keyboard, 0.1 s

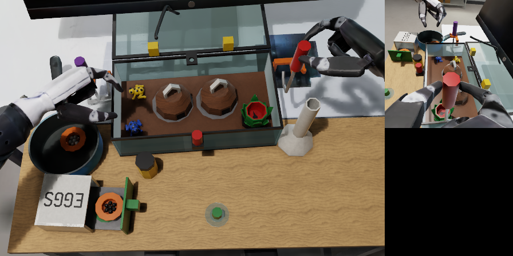R 161 589 396, -90 43 8, 5 -8 100, 20, tips 15 98 169, 16 135 185, 0 93 117, -19 97 120, -36 103 117. L -164 671 352, 83 56 -6, 22 -21 95, 40, tips -4 90 165, -3 147 176, 10 97 112, 24 100 112, 41 104 109. Camera 874, -3 91 40, 100 4 0

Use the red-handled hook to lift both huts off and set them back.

R> d5 f10 w1 e1 x20 L> d7 s5 i1 e2 j2 z5
